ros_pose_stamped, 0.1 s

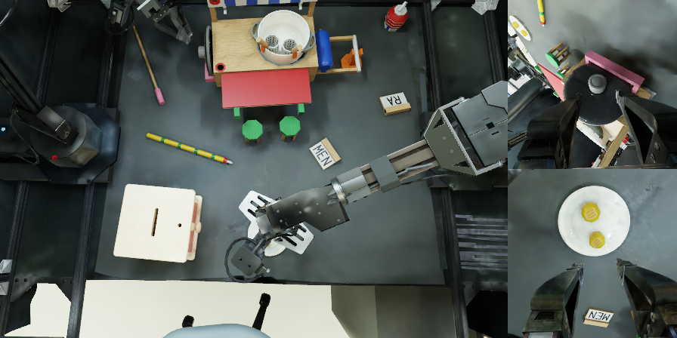R -183 -16 67, 2 -2 -100, 59 81 0, 37. L 235 196 127, -52 -54 -66, 77 5 -64, 39. Camera -239 26 818, 22 1 -97, 2 -100 -1
right_pose: {position: {x: -0.1833, y: -0.0155, z: 0.0671}, orientation: {x: 0.308, y: 0.951, z: -0.004, w: 0.011}}
right_gripper: {position: 0.0366}
left_pose: {position: {x: 0.2351, y: 0.1957, z: 0.1267}, orientation: {x: -0.558, y: -0.722, z: 0.407, w: 0.045}}
left_gripper: {position: 0.0387}

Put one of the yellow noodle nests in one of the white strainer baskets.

right_pose: {position: {x: -0.1890, y: -0.0120, z: 0.0667}, orientation: {x: 0.310, y: 0.951, z: 0.001, w: 0.001}}
right_gripper: {position: 0.0375}
left_pose: {position: {x: 0.2351, y: 0.1958, z: 0.1266}, orientation: {x: -0.558, y: -0.722, z: 0.407, w: 0.045}}
left_gripper: {position: 0.0394}
